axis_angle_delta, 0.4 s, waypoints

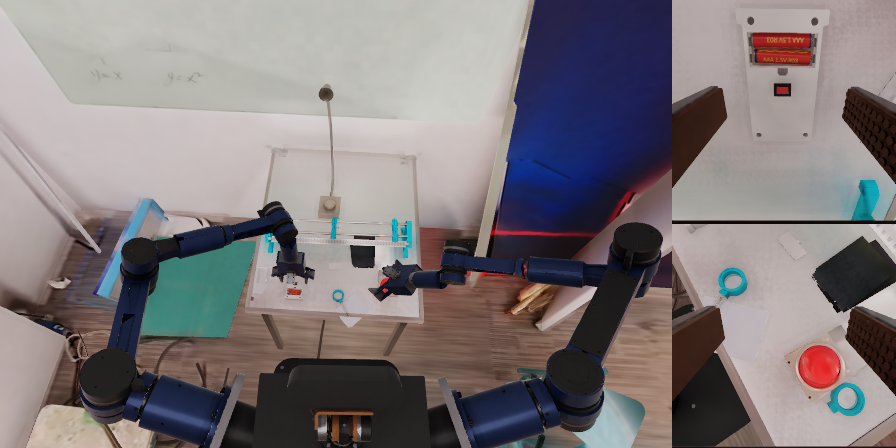R 402 -120 123, 31 48 -82, 84 -54 0, 75. L 430 151 42, 0 1 -100, 5 100 1, 74. Camera -89 18 1334, 50 0 -87, 1 -100 1

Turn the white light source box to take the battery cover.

right gripper: 7.5
left position: 0.0 -0.3 -3.1; rotation: -0.12 0.02 -0.99 0.4; gripper: 7.5
